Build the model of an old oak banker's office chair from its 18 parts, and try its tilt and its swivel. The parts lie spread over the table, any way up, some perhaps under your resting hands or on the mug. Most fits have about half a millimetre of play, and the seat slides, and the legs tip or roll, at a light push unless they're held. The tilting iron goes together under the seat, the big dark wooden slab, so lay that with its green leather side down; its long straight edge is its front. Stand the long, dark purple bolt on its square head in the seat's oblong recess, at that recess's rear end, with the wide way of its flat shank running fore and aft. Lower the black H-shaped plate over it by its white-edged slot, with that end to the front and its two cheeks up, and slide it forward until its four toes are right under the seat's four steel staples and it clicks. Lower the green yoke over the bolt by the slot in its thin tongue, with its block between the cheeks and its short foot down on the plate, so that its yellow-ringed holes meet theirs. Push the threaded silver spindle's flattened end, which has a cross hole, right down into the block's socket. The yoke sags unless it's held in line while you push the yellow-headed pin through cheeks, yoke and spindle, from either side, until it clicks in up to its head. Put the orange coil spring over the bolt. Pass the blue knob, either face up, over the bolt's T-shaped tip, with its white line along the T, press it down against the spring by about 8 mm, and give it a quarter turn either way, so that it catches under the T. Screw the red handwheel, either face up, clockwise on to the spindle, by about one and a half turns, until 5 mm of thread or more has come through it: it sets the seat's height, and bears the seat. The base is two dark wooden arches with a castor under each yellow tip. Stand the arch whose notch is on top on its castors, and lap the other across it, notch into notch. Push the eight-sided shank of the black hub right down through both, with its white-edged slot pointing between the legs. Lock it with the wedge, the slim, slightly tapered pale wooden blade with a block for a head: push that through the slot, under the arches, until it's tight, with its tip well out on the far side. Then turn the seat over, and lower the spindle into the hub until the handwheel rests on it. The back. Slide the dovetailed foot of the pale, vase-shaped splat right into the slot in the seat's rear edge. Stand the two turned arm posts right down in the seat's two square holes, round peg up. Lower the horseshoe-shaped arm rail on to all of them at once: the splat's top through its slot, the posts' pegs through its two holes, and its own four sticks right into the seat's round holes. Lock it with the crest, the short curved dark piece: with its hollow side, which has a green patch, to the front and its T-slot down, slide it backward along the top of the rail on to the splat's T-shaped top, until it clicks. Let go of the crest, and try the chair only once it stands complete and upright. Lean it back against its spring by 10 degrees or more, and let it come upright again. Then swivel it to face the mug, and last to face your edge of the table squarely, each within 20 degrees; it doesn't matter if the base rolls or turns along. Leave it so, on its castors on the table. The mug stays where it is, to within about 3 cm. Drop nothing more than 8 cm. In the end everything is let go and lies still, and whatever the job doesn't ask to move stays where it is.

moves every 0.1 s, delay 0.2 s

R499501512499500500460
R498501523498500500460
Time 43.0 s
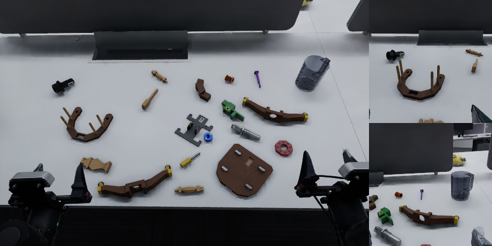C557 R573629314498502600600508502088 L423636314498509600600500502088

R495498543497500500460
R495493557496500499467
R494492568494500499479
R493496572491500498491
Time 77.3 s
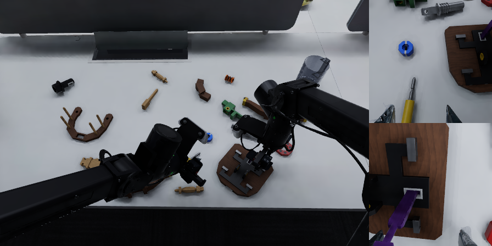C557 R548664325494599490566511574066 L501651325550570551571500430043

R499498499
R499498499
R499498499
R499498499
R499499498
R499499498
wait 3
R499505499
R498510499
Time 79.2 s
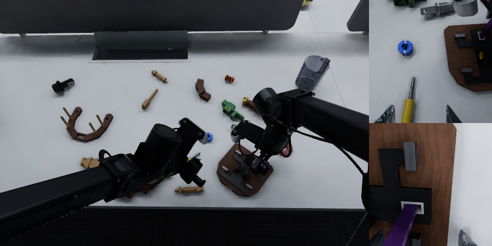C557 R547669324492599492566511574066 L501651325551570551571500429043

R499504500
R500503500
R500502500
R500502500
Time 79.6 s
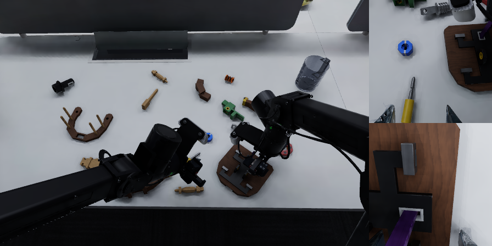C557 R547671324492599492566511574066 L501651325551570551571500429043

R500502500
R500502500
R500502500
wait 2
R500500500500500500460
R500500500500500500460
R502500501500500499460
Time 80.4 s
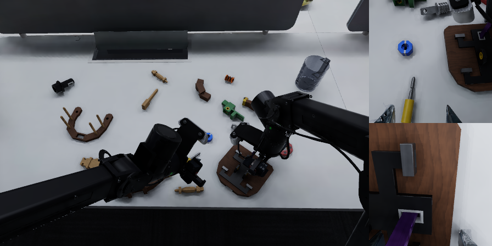C557 R547671324492599491566512574060 L501651325551570551571500429043

R502501500500500499460
R502501500500500499460
R502501500500500499460
hold
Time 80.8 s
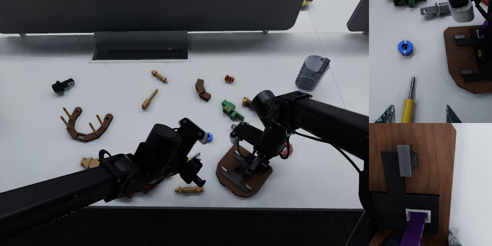C557 R547671324491599491566512574045 L501651325551570551571500429043

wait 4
R501501500500500499514
R500501500500500499514
R501501500500500499512
R499501498
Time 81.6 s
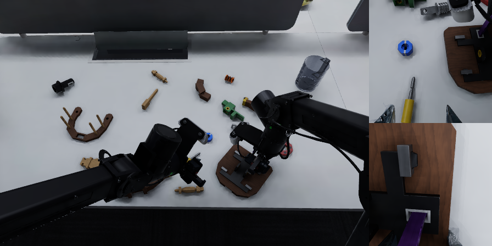C557 R547671324492599492567511574050 L501651325551570551571500429043

R498501497
R498500497
R498501497
R499491498
R500482498
R500472500499500501496
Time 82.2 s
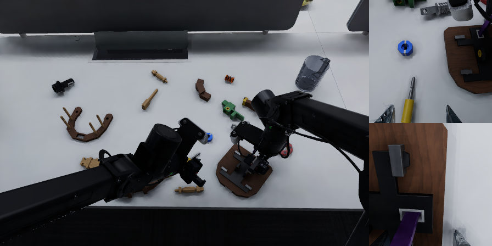C557 R548671325493599492567510574056 L501651325551570551571500429043

R501466501
R500456507502501502500
R499448512504501503500
R492453531507502504500
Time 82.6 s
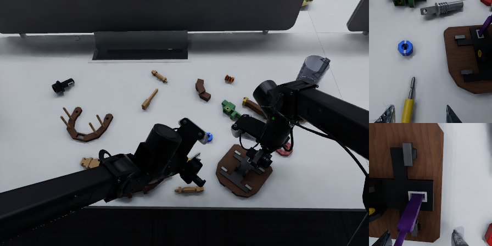C557 R548662326493599492567510574054 L501651325551570551571500429043

R486463545510502505500
R482490557511503506500
R480509562510503506500
R479523563510503506500
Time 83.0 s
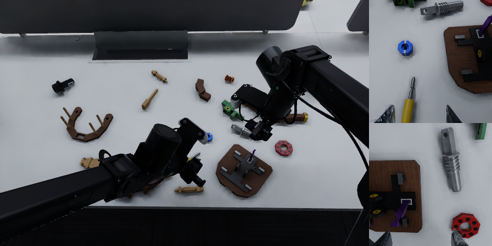C557 R544647340490599503568505573053 L501651325551570551571500429043

R480526560510503506500
R483522550508502505500
R486518542506501504500
R489512529504501504500
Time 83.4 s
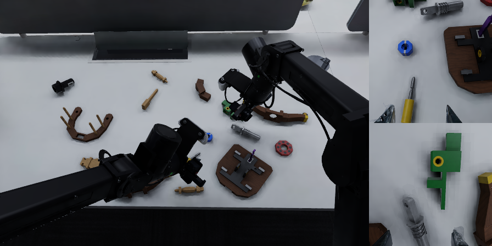C557 R537657362485598514570501571053 L501651325551570551571500429043

R492507520503501503500
R494500511502500503500
R496496506
R497495503
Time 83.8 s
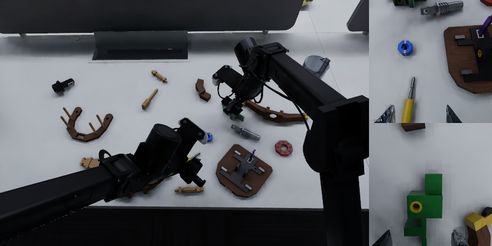C557 R534664371484597517571500570053 L501651325551570551571500429043

R497495502
R497495502
R498496502
R498496502
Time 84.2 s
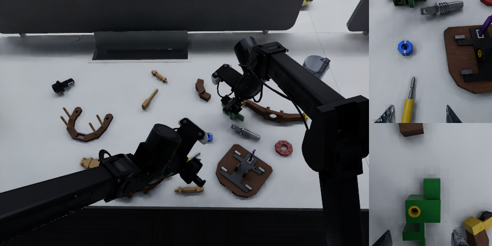C557 R534663372483597518571500570053 L501651325551570551571500429043

R499497501
R499498500
R498498501
R498497501
R498497501
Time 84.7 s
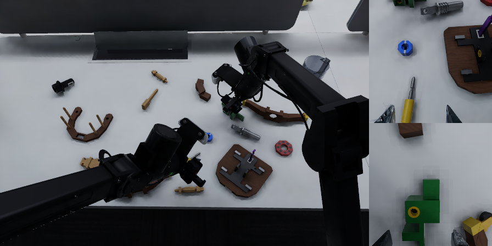C557 R534663372482597518571500570053 L501651325551570551571500429043

R498497500
R498497500
R498497501
R498497501
R497504502
R496510503
R495510503
R496509502
R496507503
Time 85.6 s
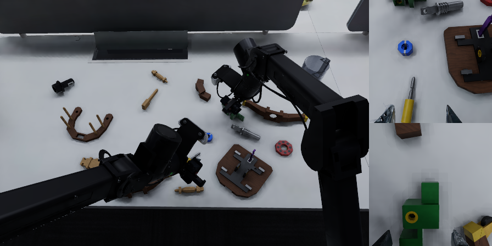C557 R534666373482597518571500570053 L501651325551570551571500429043

R496507503
R496505502
R496504502
R495504502
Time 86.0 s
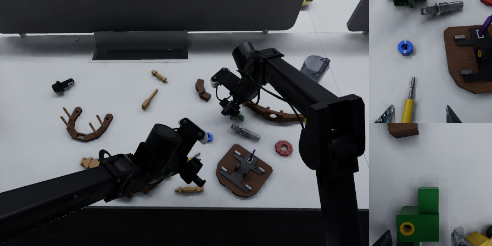C557 R533669373482597518571500570053 L501651325551570551571500429043

R495506502
R496504501
R497502501
R497499501
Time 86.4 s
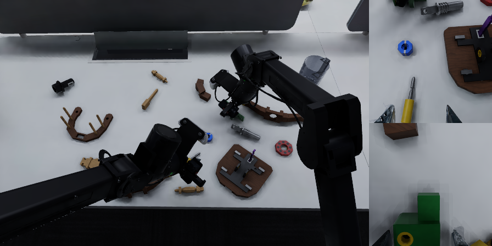C557 R533672374482597518571500570053 L501651325551570551571500429043

R497498501
R497498500
R497498500
R497498500
R497497501
R497497501
R497497500
R497497500
R497498500
R498498500
R498497500
R496496501
R495495502
R496495502
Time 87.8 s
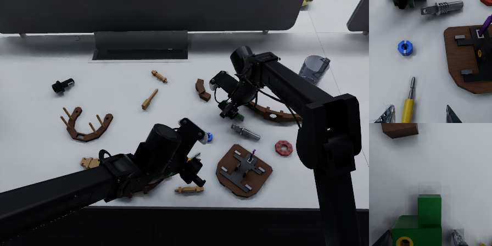C557 R533672374482597518571500570053 L501651325551570551571500429043

R497497500
R498498500501501500460
R498498500501501500460
R498498500501500500460
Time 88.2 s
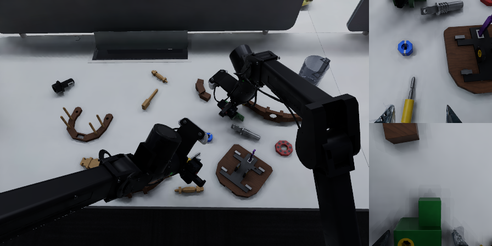C557 R532672374482597518571500570047 L501651325551570551571500429043

R498497501501500500466
R498497501501500500466
R498496501501500500466
R498496501
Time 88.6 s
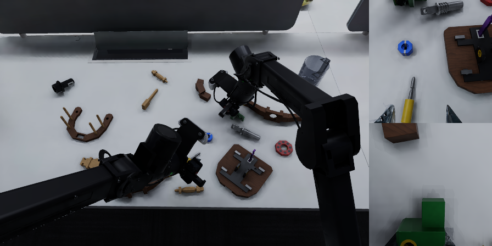C557 R532672374482597518572500570035 L501651325551570551571500429043

R498496501
R498497500
R498497500
R498496501
R498496501
R498497500
R498497500
R498496501
R498496501
R498496501
R498497500
R498496500
R499488501 L501498504495498495484
R499479500 L502497508491495490484
R496470496500490502490 L503495512483490480490
R493467491500480504490 L504494514476486473500
R487471478501464508490 L504492515469484467500
